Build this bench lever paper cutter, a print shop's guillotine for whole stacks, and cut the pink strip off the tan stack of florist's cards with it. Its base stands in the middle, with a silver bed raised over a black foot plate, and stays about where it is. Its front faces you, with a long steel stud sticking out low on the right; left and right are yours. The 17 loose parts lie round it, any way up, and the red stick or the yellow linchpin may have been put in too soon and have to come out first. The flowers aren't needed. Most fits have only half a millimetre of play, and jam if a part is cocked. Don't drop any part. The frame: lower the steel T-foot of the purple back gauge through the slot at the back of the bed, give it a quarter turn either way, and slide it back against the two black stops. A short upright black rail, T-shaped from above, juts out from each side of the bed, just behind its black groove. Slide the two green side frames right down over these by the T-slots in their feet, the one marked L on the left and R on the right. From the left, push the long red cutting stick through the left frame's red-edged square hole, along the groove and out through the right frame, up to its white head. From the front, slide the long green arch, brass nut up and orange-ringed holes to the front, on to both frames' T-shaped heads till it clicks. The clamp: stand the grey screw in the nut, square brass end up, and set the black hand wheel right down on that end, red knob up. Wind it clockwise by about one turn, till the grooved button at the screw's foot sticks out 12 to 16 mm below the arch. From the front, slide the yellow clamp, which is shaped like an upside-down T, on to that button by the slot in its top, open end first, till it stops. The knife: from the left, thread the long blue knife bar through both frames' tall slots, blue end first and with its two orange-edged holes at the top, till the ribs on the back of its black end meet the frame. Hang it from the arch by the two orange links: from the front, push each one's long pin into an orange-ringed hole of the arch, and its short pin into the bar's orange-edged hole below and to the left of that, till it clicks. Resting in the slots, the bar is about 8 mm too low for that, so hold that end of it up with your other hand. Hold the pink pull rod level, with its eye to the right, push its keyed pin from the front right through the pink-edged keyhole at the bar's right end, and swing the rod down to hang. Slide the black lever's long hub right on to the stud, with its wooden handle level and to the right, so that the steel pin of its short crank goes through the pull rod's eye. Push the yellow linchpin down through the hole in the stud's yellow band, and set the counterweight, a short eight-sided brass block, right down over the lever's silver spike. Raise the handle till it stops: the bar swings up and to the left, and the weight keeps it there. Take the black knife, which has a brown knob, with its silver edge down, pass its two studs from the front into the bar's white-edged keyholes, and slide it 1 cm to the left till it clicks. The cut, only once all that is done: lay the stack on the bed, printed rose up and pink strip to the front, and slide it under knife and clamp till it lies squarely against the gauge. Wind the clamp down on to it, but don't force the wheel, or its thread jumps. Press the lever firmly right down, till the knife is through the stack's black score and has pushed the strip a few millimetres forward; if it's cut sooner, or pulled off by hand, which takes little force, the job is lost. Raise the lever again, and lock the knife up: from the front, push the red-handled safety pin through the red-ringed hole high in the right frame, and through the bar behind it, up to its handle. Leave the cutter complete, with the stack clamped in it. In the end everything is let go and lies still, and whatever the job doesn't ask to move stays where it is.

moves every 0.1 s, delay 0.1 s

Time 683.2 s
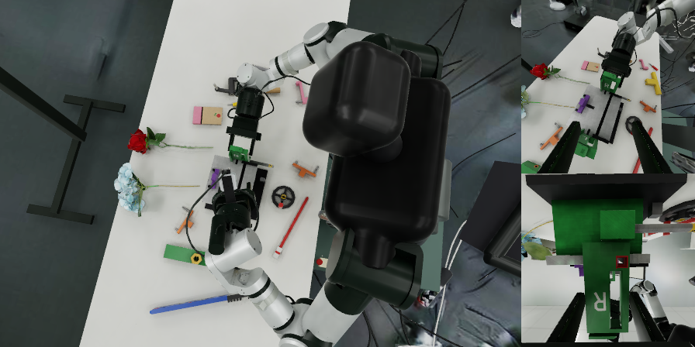C577 R484775328479526406598500478059e547718388 L482743293496569573599492513069e525720203

R500500500500500500510
R500501500
hold
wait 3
R501498508 L502504497500496497469
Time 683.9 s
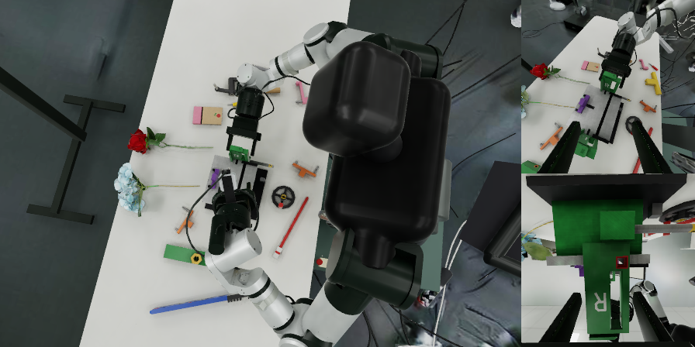C577 R484775328479526406598500478069e547718388 L482743293496569573599492513069e526721203

R503495516 L504508494499492495469
R504491529502499503500 L508515488497485491481
R506487536503497506500 L511519483497479487500
R501483527507493515500 L515523480497476485500
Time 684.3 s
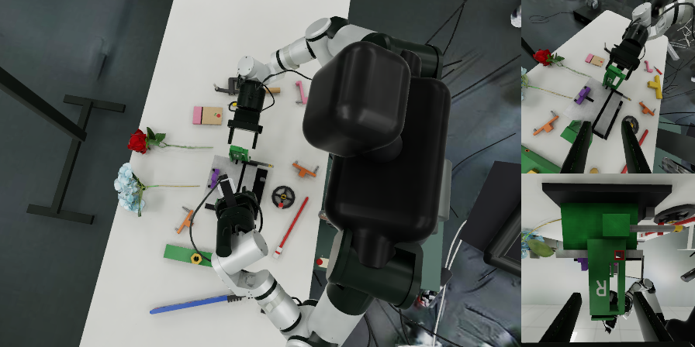C577 R486772336480526406598503480069e548716391 L483747289491571569594483530039e531722202

R497481515510489522500 L516525479496475484500
R494478507511487525500 L516526479496474484500
R492478507512486526500 L516525479496474484500
R492478507512486526500 L517525478496474483500
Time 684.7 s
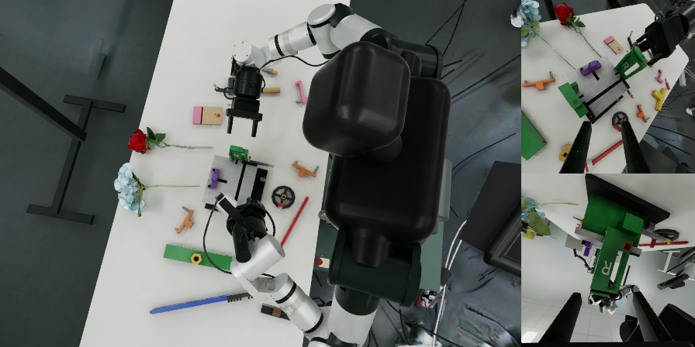C577 R486765341487534407594534499069e548710397 L489757281483578560570467563039e545724202

R492477508511486526500 L516525478496474484500
R493477508511486526500 L516525478496474484500
R492477507512486527500 L516525479496474483500
R492477507512487527500 L516525479495474484500
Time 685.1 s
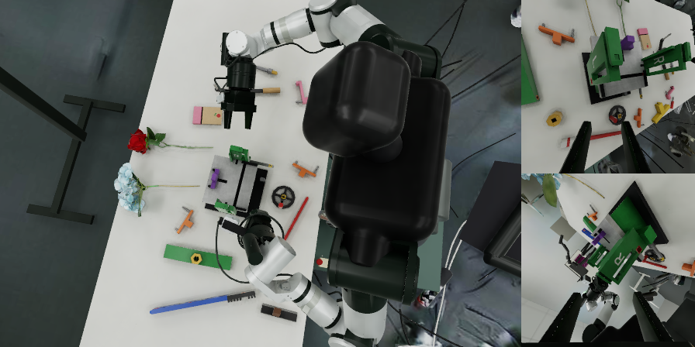C577 R483756344491545411572564525069e547703402 L495767271481586548532459586039e557726205

R492477507512487526500 L516526479495474484500e524506519
R493478507511486526500 L516526479496474483500e521505519
R493478507511486526500e504489507 L516525478497474483500
R493481506510489522500e505492506 L516525478496474484500
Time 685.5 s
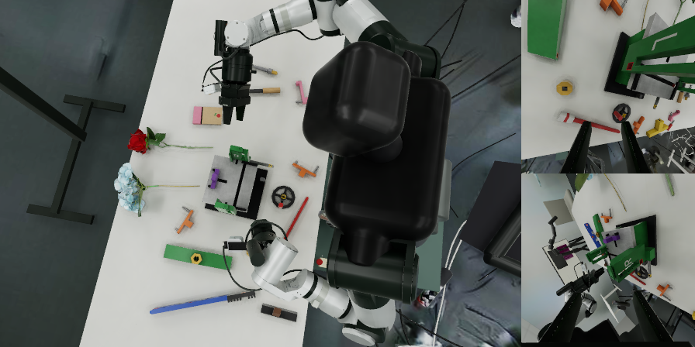C577 R481748346490555417536580549069e548697406 L500777263486592536488463592039e565728212

R495484505508491518500 L517526478495474484500
R497490504505494513500 L517525479496474483500e504499502
R498493503504496509500 L517525478496473483500e500498496
R499497502502498504500 L516525477495475484500
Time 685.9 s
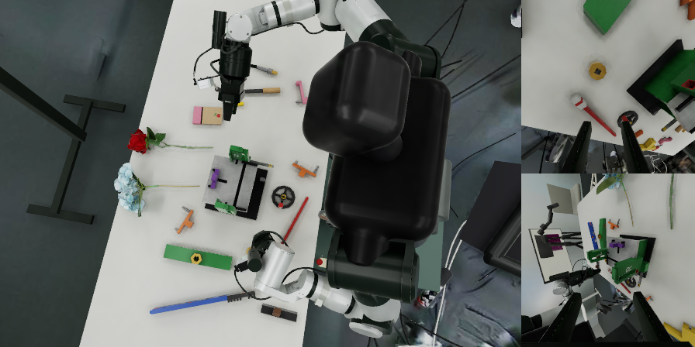C577 R479742347486560421511580559069e549694408 L506787254496596526446476580039e568729215

R499498502 L516525478495476484500
L513521483497479486500
L510517486498482489500e495498491
L508511491498487493500e494495484
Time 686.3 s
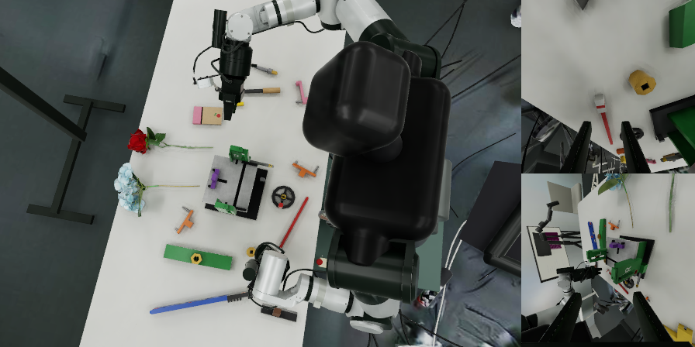C577 R479741347486561422508579560069e550694408 L512796246509597521419494558039e568729217

L507508493498493495500
L505504499500497497500
L503502500
hold
